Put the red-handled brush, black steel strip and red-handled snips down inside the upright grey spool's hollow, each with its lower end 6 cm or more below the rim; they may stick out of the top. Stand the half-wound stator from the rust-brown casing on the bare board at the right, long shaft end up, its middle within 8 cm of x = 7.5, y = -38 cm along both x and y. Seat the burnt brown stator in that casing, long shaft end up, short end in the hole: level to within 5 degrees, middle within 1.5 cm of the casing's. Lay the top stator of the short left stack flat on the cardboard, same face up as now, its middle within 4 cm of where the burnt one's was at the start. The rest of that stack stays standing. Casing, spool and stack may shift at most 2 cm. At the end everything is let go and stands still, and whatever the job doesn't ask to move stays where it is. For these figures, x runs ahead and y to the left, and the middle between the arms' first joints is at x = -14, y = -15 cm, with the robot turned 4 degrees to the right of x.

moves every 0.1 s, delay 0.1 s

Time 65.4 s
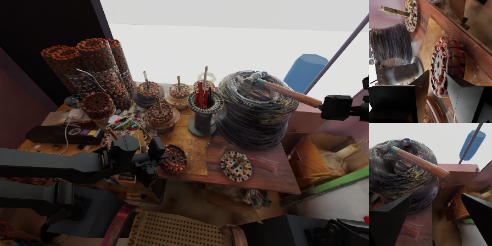C550 R615574328511564576599497488083 L484627314573556540450583474019

L504491502501500497490
L504491502
L504491502502500497490
L503491503502500497490
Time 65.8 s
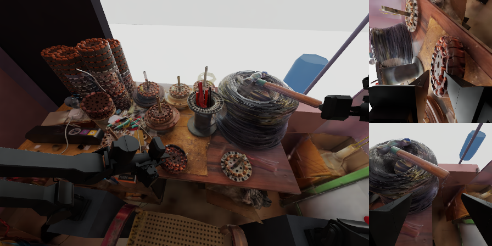C550 R615574328511564576599497488083 L485627314573556540450583474019

L503493502
L503494501
L501497501
hold
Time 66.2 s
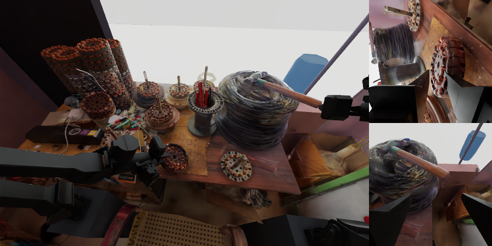C550 R615574328511564576599497488083 L485626315574554540452584475019

hold
hold
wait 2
L500504499
L500507499
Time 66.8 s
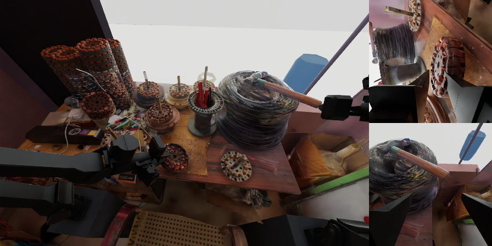C550 R615574328511564576599497488083 L485626315574554540452584475019

L500510500
L500510501
L501506501500500500516
L499505500499500501516
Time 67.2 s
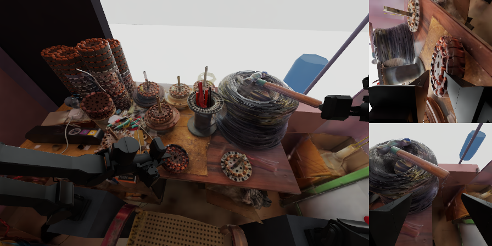C550 R615574328511564576599497488083 L486628315575552541454585476028

L499504499499500501515
L498505500
L498510500498499505514
L498514499496500508511
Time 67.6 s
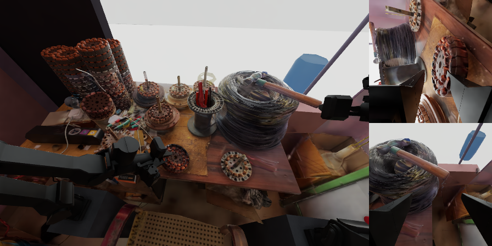C550 R615574328511564576599497488083 L486629315574554540452584475046

L499518499494500510522
L499520499494500511514
L495518498495500509518
L491518496496500508500
